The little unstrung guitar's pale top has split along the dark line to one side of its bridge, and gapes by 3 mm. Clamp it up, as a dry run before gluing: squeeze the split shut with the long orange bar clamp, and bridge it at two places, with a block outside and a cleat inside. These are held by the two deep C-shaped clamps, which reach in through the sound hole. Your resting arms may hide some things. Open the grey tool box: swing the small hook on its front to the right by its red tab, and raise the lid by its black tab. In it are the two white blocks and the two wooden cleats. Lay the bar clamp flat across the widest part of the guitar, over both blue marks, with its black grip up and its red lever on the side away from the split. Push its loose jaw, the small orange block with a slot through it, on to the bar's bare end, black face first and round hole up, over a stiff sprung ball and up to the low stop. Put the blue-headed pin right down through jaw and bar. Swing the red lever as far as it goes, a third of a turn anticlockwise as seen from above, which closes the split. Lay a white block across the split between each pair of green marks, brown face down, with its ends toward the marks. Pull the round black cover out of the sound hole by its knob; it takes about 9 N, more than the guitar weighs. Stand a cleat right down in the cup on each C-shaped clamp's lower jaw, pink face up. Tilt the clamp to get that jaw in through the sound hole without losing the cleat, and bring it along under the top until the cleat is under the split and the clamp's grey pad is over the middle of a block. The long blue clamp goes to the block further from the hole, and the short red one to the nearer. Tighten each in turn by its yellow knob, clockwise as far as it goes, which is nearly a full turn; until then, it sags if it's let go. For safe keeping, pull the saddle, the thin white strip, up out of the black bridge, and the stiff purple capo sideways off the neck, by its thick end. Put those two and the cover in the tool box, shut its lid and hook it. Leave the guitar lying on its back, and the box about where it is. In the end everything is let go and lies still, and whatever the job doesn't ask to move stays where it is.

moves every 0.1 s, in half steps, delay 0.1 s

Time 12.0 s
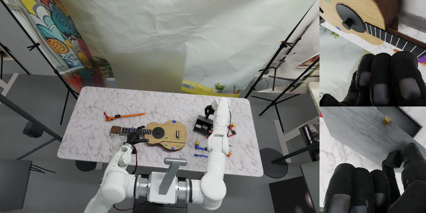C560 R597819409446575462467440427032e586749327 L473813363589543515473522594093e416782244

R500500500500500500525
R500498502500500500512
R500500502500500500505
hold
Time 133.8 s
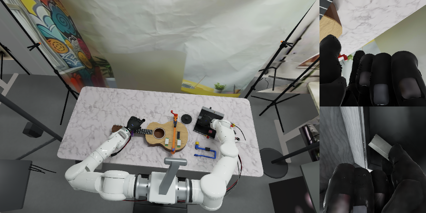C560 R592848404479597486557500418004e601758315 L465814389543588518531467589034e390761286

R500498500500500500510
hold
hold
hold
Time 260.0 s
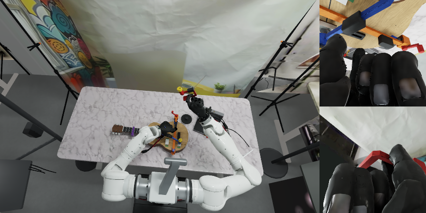C560 R550729400458526587545589495006e622758285 L523813369539587469556504583025e429790295

R360530383534448434498e501482520
R388552385530450436498e501482518
R417566395526454438498e501482518
R442576408522460438498e501482516
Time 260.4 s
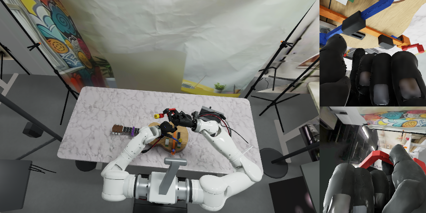C560 R520735375439531573575554539006e622755289 L523813369539587469556504583025e429790295

R462578420518466443498e501484516
R481576433517472449498e501484514
R496570446513476453498e501486512
R505562458509480457498e501486512
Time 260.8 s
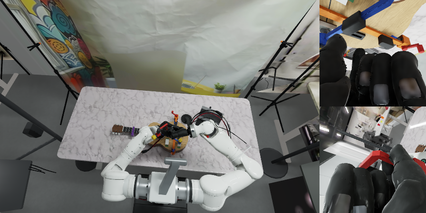C560 R511754357440550562575509566006e622751293 L523813369539587469556504583025e429790295

R510550469508486465498e501488510
R510540477506488472498e500492506
R511528485505492480498e500494506
R505514492503496490498e500496502
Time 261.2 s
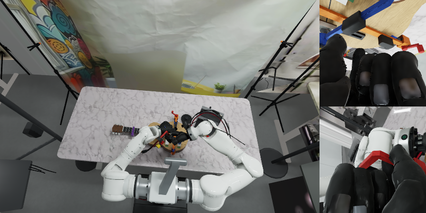C560 R513763351447560560568489572006e622749294 L523813369539587469556504583025e429790295

R504506496e500498500
hold
hold
hold
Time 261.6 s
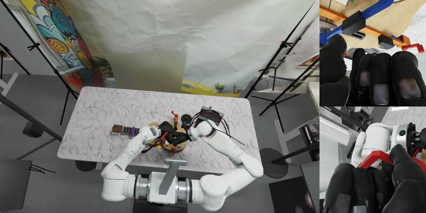C560 R514765350448561559566485573006e622749295 L523813369539587469556504583025e428790295

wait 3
L484456499516502497510
L468412496532504496510
L460394495538504495505
L461394493536506496500
L461396493536506496500
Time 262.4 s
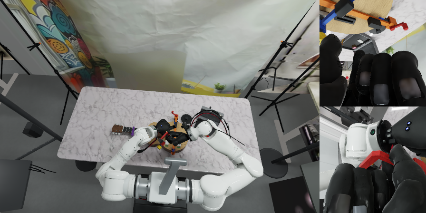C560 R514765350448562559566485573006e622748294 L518799369541590484557488581033e422788293

L460394495536506496500
L459396493536506496500
L460396495538504495500e463480483
L461408489536506498500e464480478
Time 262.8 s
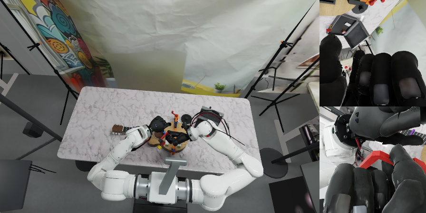C560 R514765350448562559566485573006e622748294 L510777368544590506560466573033e412783290

L461418485534510498500
L460444475532514502500
L459466465532516504500
L463488454530520506500
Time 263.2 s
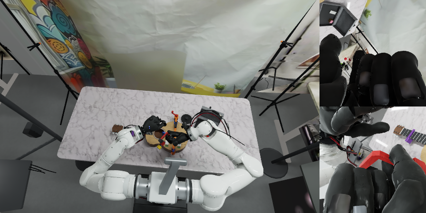C560 R514765350448562559566485573006e622748294 L502760365547584525563448557033e403778285

L462502448528520506500
L462506446527522508500
L462508446527522508500
L462506448527522508500
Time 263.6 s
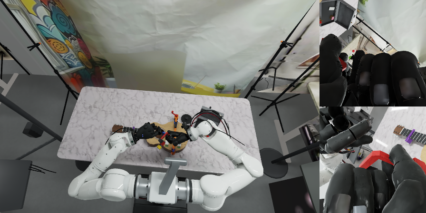C560 R514765350448562559566485573006e622748294 L494758354550578538574439530033e394770270

L462506448527522508500
L462504448529522508500
L463504450526520506500
L467504454524520506500
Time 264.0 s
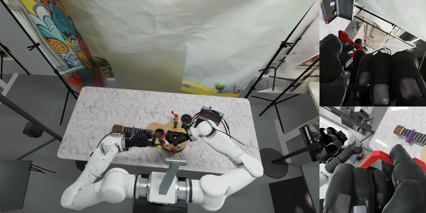C560 R514765350448562559566485573006e622748294 L487758342553572545580440503033e391764259

L471504458527522508500
L486506467523524512500
L498510474519524515500
L515512483517526517500
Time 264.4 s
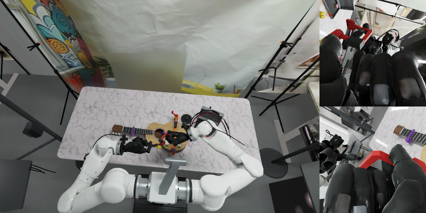C560 R514765350448562559566485573006e622748294 L483759334556567548582447479033e389759256

L525514490515528519500
L530516492515528521500
L530516492516528523500
L528514492513526521500e470386592
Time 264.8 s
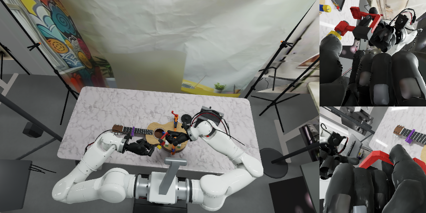C560 R514765350448562559566485573006e622748294 L488762332556569545582462457033e384751269

L524512492509522517500e485422575
L516516495507518516500
L510508497505510508500
L512498499504508504500
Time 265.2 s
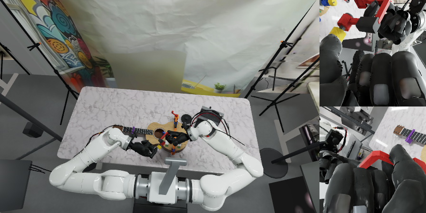C560 R514765350448562559566485573006e622748294 L492765330554573542578475443033e381742282

L512504497507510508500
L516502497507512508500
L514504497505512508500
L514504497507510508500
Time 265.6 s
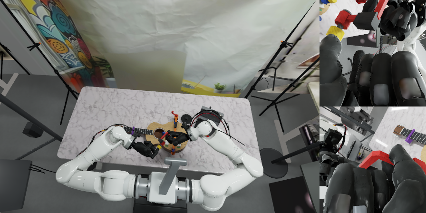C560 R514765350448562559566485573006e622748294 L494766330553574541575482436033e384749287

L508502497504506504500
hold
hold
hold
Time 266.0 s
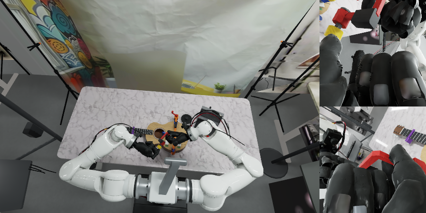C560 R514765350448562559566485573006e622748294 L496766329553574541573485433033e386752290

hold
L511496515502504500500
L520494527502508498500
L522492529502506498500
L518496525502504500500
L513496519e508494526
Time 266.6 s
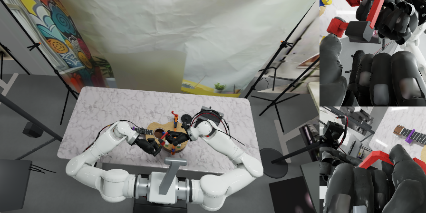C560 R514765350448562559566485573006e622748294 L499765334555573540570485430033e391757297

L511496515502502500500e501486520
L507498512
L507498512
L509498511
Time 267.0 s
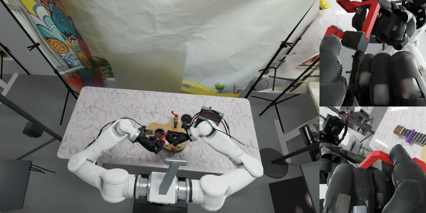C560 R514765350448562559566485573006e622748294 L501764337556573540569486429033e393756301

L509498511
L507500508e499486510
Le494484504
L496502502
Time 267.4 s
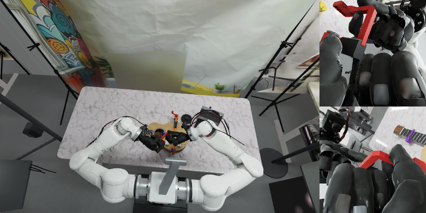C560 R514765350448562559566485573006e622748294 L503764338557572540568486428033e394756304

hold
hold
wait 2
L500502500500500500465
L500500500500500500465
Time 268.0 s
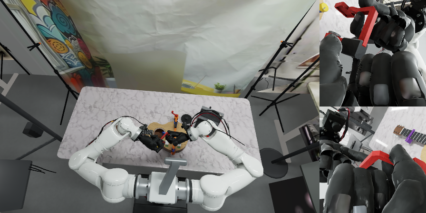C560 R514765350448562560566485573006e622748294 L503764338556573540569486429024e393755304

L500500500500500500489
L500500500500500500489
L500500500500500500489
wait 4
R498500500500500500521
R498500500500500500521
R500500500500500500511
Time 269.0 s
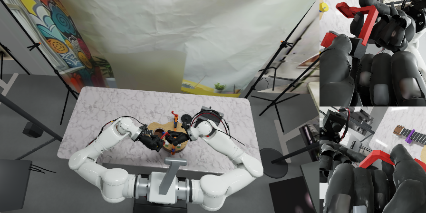C560 R514765350448561560566485573013e622748294 L503764338556573540569486429016e393755304

hold
hold
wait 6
R513494487500500500510
R526488472500500500510
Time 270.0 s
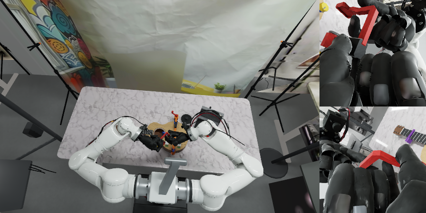C560 R515765350448562560566485573022e623748294 L503764338556573540569486429016e393755304

R530484466500500500505
R528484464
R530484464
R530484466 Le492484503
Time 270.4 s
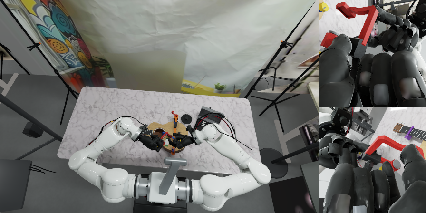C560 R521762344449562560567485573028e627743286 L503764338556573540569486429016e393755304

R532504500498506500500 Le492482503
R534524534494514500500
R540534551492518503500
R526522532494512502500
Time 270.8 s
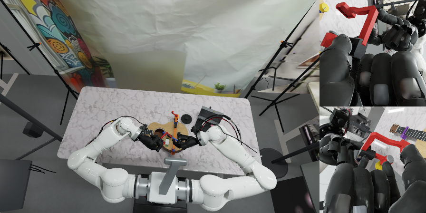C560 R528764345452563561571487569028e630740280 L503764339556573540569486429016e392753304

R526524532494512500500
R533528544494516500500
R540536551492520503500 Le494484500
R524522530494512502500 Le494484500
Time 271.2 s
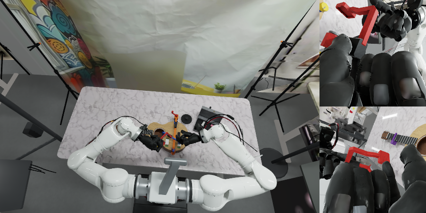C560 R534769353458565563578490562028e630740279 L503764338556573540569486429016e392753304

R524522530494510500500
R531528544494514502500
R540536551492518503500
R524524530494512500500
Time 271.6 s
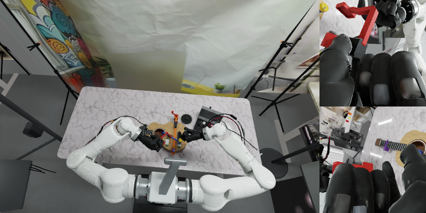C560 R541774361463568564583493555028e629742280 L503764338556573540569486429016e392752304

R524522530494512500500
R533530542492516503500
R542538551492520503500
R526524532494512502500 Le494486500
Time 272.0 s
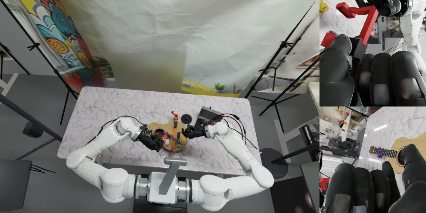C560 R546779368468570564588496548028e629743281 L503764338556573540569486429016e392751304

R526524528494514500500 Le494484500
R537532536492518501500
R545540541490522503500
R547544541490522503500
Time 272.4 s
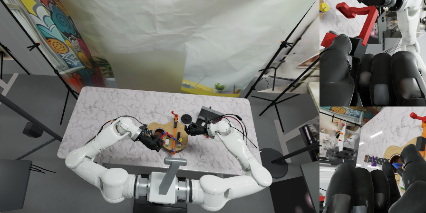C560 R552784375475572564592498538028e628745282 L503764338556573540569486429016e391750304

R547546537490522503500
R548546535488524503500
R548546533488524503500
R548546533490524503500
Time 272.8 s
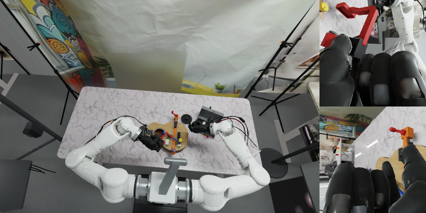C560 R563794384485577562598502521028e627748283 L503764338556573540569486429016e391750304

R550546533490524501500
R529530520492514501500
R529528520492514503500
R540538527490520503500 Le496488500
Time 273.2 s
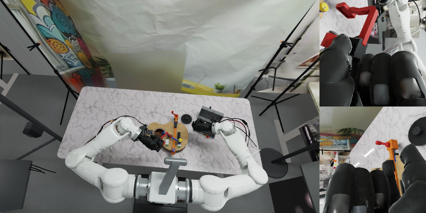C560 R571801389492580559600504507028e626750284 L503764338556573540569486429016e391749304

R550546533490526501500 Le496486500
R529530518494516500500
R529530518494514502500
R540540525490520503500
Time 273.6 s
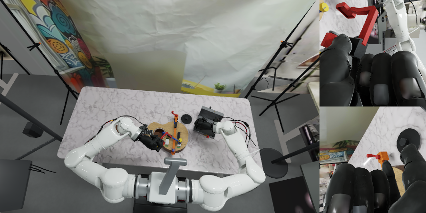C560 R579808394499583555600505494028e624752286 L503764338556573540569486429016e390748304

R550546529488524503500
R552546525490524503500
R556548520490526501500
R549546515488524501500
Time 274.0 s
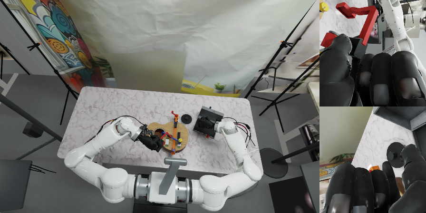C560 R588816400506587549597506478028e622756289 L503764338556573540569486429016e390748304

R547546509488524503500
R551548507490526503500
R548544503490524503500
R546544501490524503500
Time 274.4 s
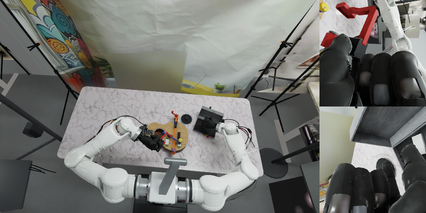C560 R598825402513591540592505461028e620758290 L503764338556573540569486429016e390748304

R548544503490524503500
R544544499490522501500
R528526500494514500500 Le496488500
R520520501494510502500 Le496488500
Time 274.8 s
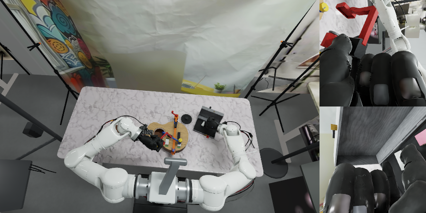C560 R607833402517593533585503447028e618761291 L503764338556573540569486429016e390748304

R520522503494512502500
R522520502496512500500
R518516501496510500500
R514514499496508502500
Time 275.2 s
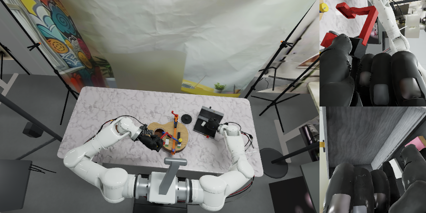C560 R611837402519594528581501441028e616762293 L503764338556573540569486429016e390746304

R512512501498506502500
R512510503498506500500
R510508503498506500500
R510508501498506500500
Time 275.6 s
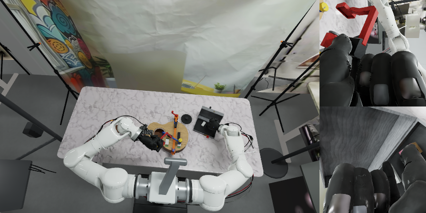C560 R613840402519595525578501438028e615763294 L503764338556573540569486429015e390746305

R508508501
R504504502
hold
hold
